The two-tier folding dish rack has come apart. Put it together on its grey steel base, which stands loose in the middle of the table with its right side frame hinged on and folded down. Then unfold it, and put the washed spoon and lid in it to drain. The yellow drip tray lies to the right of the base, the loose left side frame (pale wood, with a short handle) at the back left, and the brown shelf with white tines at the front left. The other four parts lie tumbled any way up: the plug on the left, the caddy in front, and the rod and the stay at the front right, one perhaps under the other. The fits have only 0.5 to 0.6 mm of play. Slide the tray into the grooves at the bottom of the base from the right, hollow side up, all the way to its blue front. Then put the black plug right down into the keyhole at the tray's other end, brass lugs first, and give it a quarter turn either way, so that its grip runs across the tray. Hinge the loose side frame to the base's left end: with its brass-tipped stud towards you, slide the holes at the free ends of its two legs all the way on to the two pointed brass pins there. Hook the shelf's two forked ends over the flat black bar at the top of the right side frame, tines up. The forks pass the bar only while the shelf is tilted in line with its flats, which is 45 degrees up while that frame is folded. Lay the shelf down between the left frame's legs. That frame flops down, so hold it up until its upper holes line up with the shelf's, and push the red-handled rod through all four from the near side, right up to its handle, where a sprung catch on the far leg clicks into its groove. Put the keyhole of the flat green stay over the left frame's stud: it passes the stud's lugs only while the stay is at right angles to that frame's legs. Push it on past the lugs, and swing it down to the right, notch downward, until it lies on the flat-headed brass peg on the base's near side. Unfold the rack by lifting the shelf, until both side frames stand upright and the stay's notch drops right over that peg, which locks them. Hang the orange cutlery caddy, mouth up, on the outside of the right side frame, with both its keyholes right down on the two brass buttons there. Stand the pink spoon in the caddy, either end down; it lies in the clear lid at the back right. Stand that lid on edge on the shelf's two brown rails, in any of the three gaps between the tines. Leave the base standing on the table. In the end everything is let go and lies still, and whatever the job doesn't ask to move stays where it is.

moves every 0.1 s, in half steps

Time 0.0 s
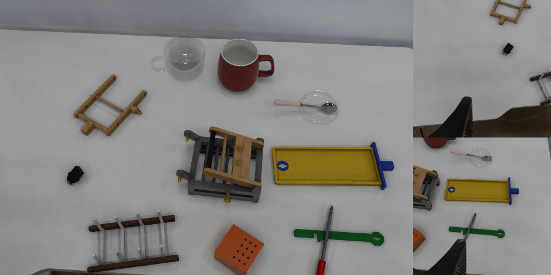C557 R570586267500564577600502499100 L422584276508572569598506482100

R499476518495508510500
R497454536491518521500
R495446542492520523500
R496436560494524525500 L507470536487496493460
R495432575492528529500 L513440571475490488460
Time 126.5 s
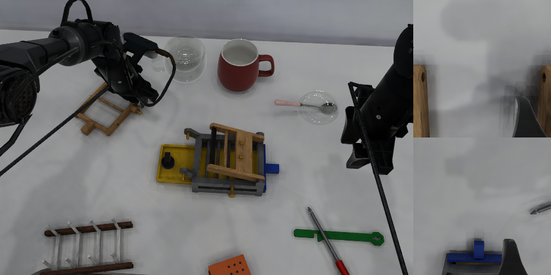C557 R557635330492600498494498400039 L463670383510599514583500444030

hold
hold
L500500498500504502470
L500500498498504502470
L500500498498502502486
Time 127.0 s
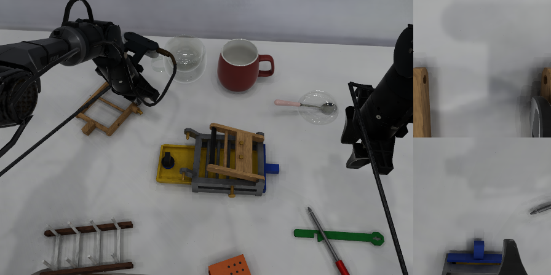C557 R557635330492600498494498400039 L463670383510598514583500444007

L500500496498502502494
L500500494498502500494
L500500496498502500494
L498500496
L498500496
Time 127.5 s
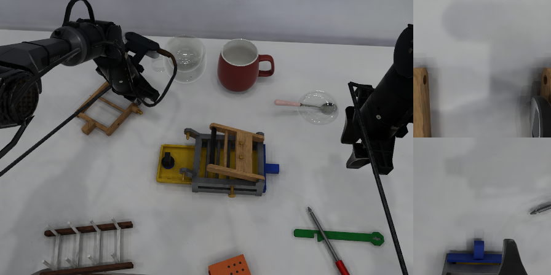C557 R557635330492600498494498400039 L464670383509599514582501443007

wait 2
L501462490500502498494
L507426481500506498494
L518418465502518496494
L529422452506530494494
L529448460508526493494
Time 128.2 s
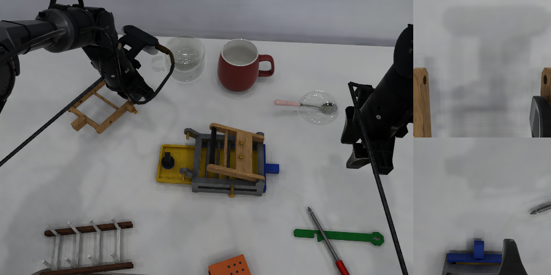C557 R557635330492600498494498400039 L464659375511599510575499433007

L533466456508528493494
L533468450508532493494
L529472458508528495494
L533470454510530493494
L534470445510534493494
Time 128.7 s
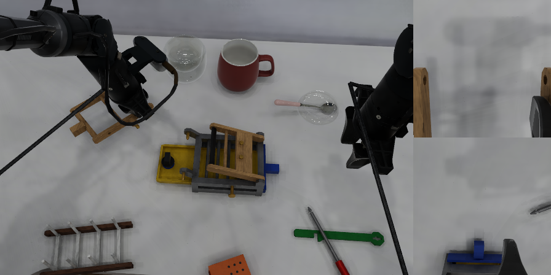C557 R557635330492600498494498400039 L469655362515599508558497419007

L529476456510528493494
L531480454510530493494
L532482446510534493494
L529484458508528493494
L531486452508530493494
